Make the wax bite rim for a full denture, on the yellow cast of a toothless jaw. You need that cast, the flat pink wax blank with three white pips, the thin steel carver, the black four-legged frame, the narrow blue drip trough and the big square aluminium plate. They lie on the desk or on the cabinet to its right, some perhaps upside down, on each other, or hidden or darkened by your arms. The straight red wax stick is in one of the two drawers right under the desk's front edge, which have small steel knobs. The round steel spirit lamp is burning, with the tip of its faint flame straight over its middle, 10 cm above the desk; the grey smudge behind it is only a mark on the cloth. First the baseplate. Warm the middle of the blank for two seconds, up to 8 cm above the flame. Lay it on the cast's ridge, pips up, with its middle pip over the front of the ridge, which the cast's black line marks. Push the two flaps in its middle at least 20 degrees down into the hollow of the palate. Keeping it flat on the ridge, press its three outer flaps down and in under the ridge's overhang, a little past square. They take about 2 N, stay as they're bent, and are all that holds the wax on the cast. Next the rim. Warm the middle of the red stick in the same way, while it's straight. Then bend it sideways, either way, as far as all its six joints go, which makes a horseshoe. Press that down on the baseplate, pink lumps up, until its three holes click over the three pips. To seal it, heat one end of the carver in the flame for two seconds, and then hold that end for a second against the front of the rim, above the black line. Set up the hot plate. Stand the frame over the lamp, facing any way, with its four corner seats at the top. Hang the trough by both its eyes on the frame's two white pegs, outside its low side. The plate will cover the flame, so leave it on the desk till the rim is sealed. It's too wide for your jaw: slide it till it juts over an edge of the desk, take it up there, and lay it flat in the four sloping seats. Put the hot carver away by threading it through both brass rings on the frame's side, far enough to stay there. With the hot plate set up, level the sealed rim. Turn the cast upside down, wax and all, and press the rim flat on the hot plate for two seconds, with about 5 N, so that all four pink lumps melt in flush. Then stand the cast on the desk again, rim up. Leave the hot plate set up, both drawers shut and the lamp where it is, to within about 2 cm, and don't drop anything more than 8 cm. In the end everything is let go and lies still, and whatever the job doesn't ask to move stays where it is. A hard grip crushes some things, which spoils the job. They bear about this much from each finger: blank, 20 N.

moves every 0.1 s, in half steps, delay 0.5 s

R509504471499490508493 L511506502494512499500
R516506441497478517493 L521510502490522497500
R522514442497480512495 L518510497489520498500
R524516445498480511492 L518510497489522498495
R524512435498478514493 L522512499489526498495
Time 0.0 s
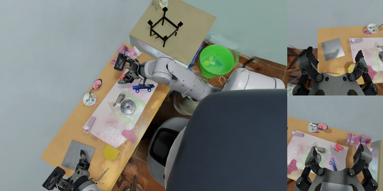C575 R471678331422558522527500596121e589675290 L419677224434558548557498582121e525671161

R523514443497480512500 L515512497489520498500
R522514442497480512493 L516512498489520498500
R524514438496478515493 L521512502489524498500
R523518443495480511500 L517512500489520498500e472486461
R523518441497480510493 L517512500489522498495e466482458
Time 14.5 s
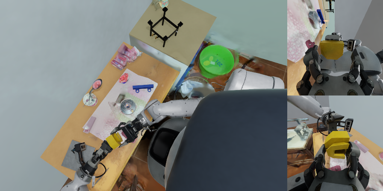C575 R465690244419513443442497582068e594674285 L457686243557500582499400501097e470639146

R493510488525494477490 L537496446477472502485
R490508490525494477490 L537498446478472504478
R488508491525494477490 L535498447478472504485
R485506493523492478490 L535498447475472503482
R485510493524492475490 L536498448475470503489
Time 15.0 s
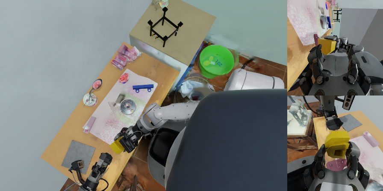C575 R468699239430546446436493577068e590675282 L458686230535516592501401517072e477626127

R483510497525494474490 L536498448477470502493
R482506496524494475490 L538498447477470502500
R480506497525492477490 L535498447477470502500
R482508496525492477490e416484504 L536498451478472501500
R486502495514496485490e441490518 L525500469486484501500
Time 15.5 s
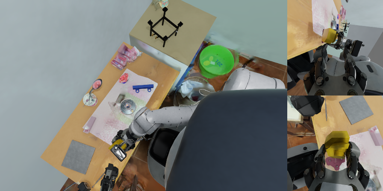C575 R467703239447573457430491571068e576676277 L464685217506537593498407537042e488605112

R487506502517494485490 L515500489
R489514505525494477490
R480522534539490476490e343396641
R472518540541490478490
R472514533536492478490
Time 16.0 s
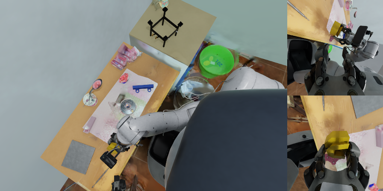C575 R463705238466589470425493565068e554671279 L471685205484553583490415552041e495588109

R476510518532494479490
R479510513525496484490
R484510512519496489490
R490510507511498492490
R495512506506500495490
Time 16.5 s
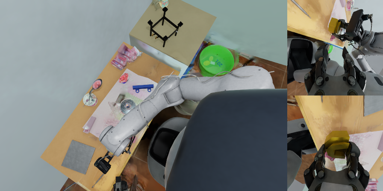C575 R461709239490599489420499559067e528654298 L472685205484553583490416553041e496586109

R498514504e484474499
R500516503e484470505
R494508512507500502490
R499504508
hold
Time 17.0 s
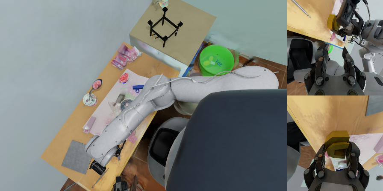C575 R458711240500600502418499557067e516642294 L472685205484554583490416553041e496586109

hold
R498502504
R498502504
hold
hold
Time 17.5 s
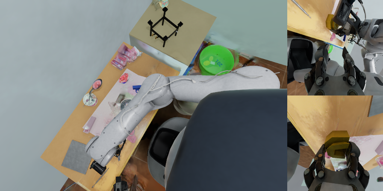C575 R458713240500600502418499557067e514638294 L472685205484554583490416553041e496586109

R501500502502500499519
R501500502502500499519
R500500500500500500516
hold
hold
hold
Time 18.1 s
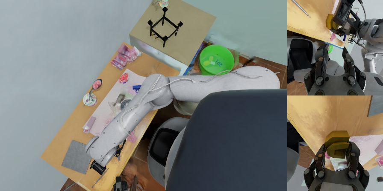C575 R458713240500600503418499557069e514638293 L472685205484554583490416553041e496586109

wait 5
R500476500
R500450500
R500438500
R501440502e481452521
R525462514505500496493e484446532
R544480532512500496493
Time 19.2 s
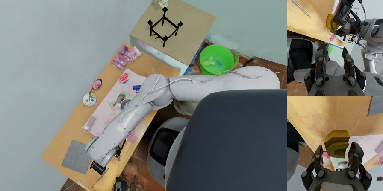C575 R459712240501600503418499557085e513637294 L472685205484554583490416553041e496586109

R554496533512500493490
R549498526508502494493
R537498523508502497500
R522498516e494468512
R517506510503500498500e492468506
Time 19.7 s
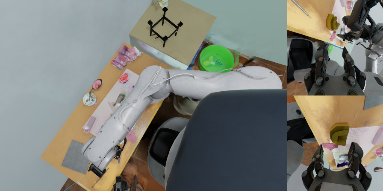C575 R464701242503600506418499558079e511629299 L472685205484554583490416553041e496586109

R512510513
R513512511504500499500
R513510508e493476498
R512510506503500498500e491468494
R507506510
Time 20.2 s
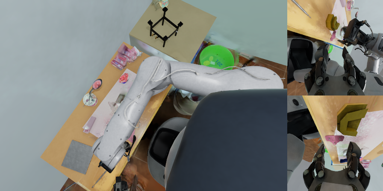C575 R473701246507599510419500559073e511623305 L472685205484554583490416553041e496586109

R508506504
R510506503502500499500
R505504504e492474493
Re491474492
R494498505
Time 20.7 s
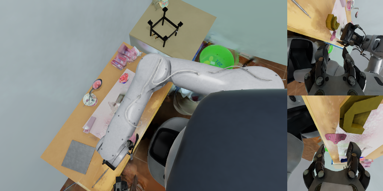C575 R476704248508599513419499559073e509618305 L472685205484554583490416553041e496586109

hold
hold
hold
hold
hold
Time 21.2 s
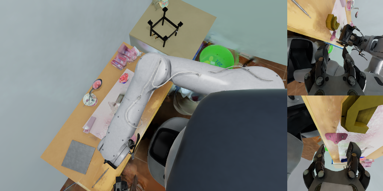C575 R477705249509599513419499559073e509616305 L472685205484554583490416553041e496586109

hold
R501518502
R501532502
R504536505
R504524502e495490489
R504520502e493482488
R498514507
R496514505
R500514503
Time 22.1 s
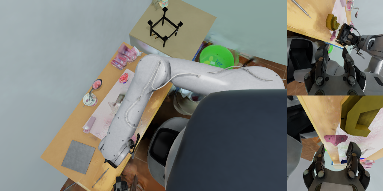C575 R477710249509599513419499559073e509616304 L472685205484554583490416553041e496586109

R501516502
R503516500e497498492
R503512500e496494491
R500504503502500499495
R497500502500502500495
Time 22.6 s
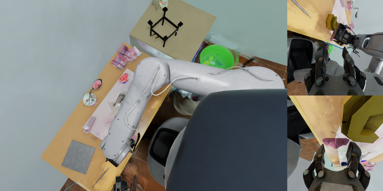C575 R477714250509599513419499559073e508616302 L472685205484554583490416553041e496586109

R498500501500500500494
R500500500500500500494
R501500502500500500494
R501500502500500500494
R500500500500500500494
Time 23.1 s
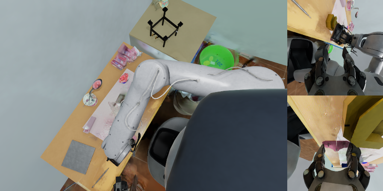C575 R478716250509599513419500559069e508616301 L472685205484554583490416553041e496586109

R498500501500500500494
R498500501500500500494
R498500501500500500494
R498500501500500500494
R500500500500500500494
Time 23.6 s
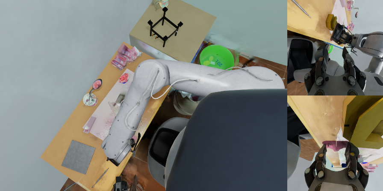C575 R478716250509599513419500559060e508616301 L472685205484554583490416553041e496586109

R500500500500500500494
R500500500500500500495
R500500500500500500495
R500500500500500500507
hold
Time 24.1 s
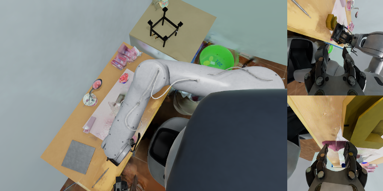C575 R478716250509599513419500559052e508616301 L472685205484554583490416553041e496586109

hold
hold
R499472508500504500500 L503514520500488500480
R499446516500510500500 L507526540500478500480
R494438532500520503500 L518526549503478498467
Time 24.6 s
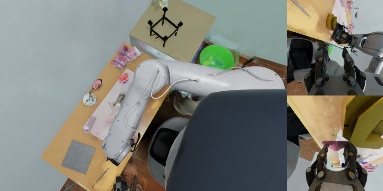C575 R478716250509599513419500559052e508615301 L472685205484554583490416553041e496587109

R494444546500526503500 L515526544503478498477
R496458542500522500500 L514520532503484498490
R495458541500522500500e512458533 L515520534502484499500
R496452548500528500500e516452535 L510526537500480500500
R492460546501522502500 L514518537503486498500
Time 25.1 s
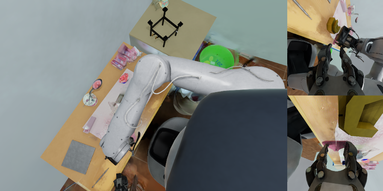C575 R478708253510599513424499565052e509611305 L472689210472554580484416551010e493594109

R493464548500524500500 L510508517502494496500
R498460551500530500500 L502504503
R495468541500522503500
R496470542498524501500e519468526
R498468551499532498500e524464529
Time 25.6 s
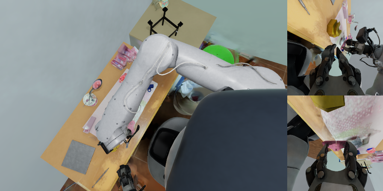C575 R477698265512599510440499580052e512603315 L474695219460553575475415547000e489607111

R490476544503520500500
R496484538501518502500
R498486538500522500500
R496484542500524500500
R498490524500514500500
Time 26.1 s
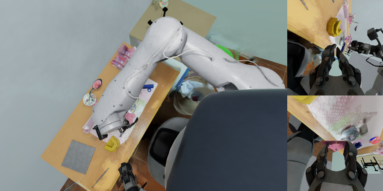C575 R476689276515599506462500593052e517597323 L474695219460553574474415547000e489610112

R497492520500510500500e508480504
R499492518500512500500e507476502
R495490524501512502500
R499492518500510500500
R499494516500508500500
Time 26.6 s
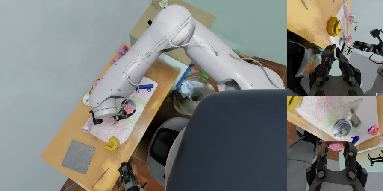C575 R475686285516599504477499597052e522594328 L474695219460553574474415547000e489610112

R498496514500508500500
R498496514500508500500
R499494516500508500500e506484501
R500496510e502482496
R498498507
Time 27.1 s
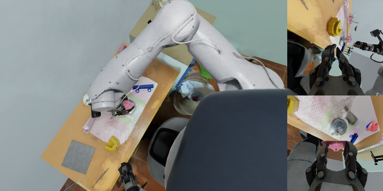C575 R475684289516599503486500599052e524591330 L474695219460553574474416547000e489610112

hold
hold
hold
hold
hold
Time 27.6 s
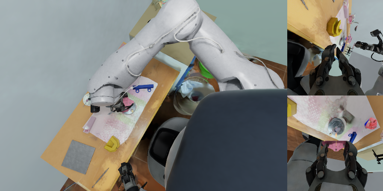C575 R475684291516599502491500600052e525589330 L474695219460553574474416547000e489610112

hold
hold
hold
hold
hold
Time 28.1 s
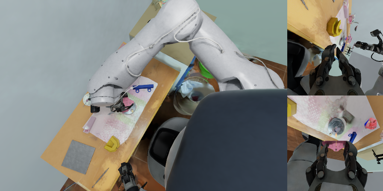C575 R475684291516599502491500600052e525589330 L474695219460553574474416547000e489610112

hold
hold
hold
hold
hold
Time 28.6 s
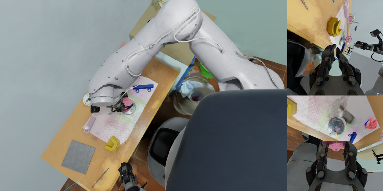C575 R475684291516599502491500600052e525589330 L474695219460553574474416547000e489610112

hold
hold
hold
hold
hold
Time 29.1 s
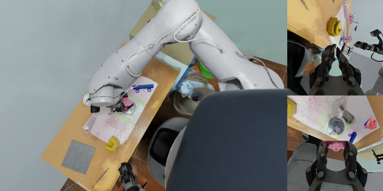C575 R475684291516599502491500600052e525589330 L474695219460553574474416547000e489610112

hold
hold
hold
R489502471500512500500
R479506444500522500500
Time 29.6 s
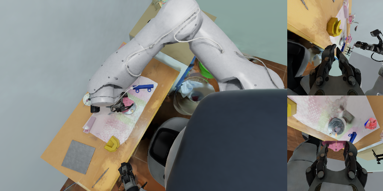C575 R475684291516599502491500600052e524589330 L474695219460554574474416547000e489610112

R476510431500522500500
R478514429499524498500
R477514428497526500500
R478514429497524500500
R479520431497522500500
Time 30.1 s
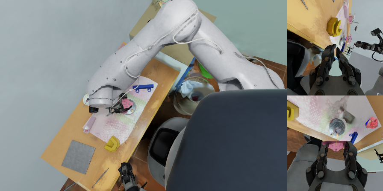C575 R473684286516599501500499600052e522590327 L474695219460554574474416547000e489610112

R476524431499522498500
R478528429499524498500
R478532429497524500500
R481536434500522500500
R480536445503520500500e476490423
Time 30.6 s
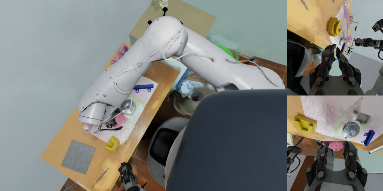C575 R466687270515599497523500597052e514596317 L474695219460554574474416547000e489610112

R484522465503512500500
R485518473503510500500
R487520469500512500500
R493522470502510499500
R495520476502508499500e494502465
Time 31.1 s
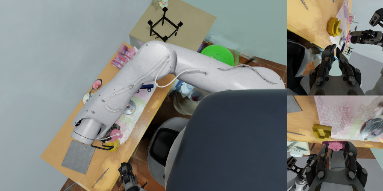C575 R461695253515599491544502590052e508600304 L474695219460554574474416547000e489610112

R496516481500506500500
R497512485500506500500
R498510487
R499510486500504500500e497496475
R499510486500506500500e498494474
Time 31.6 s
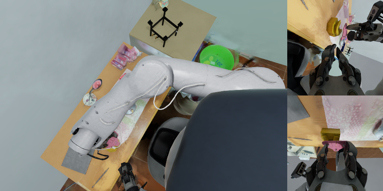C575 R457699246514599491553501585052e505601294 L474695219460554574474416547000e489610112

R494508492
R495504494
R502504496
R504504499
R504504499
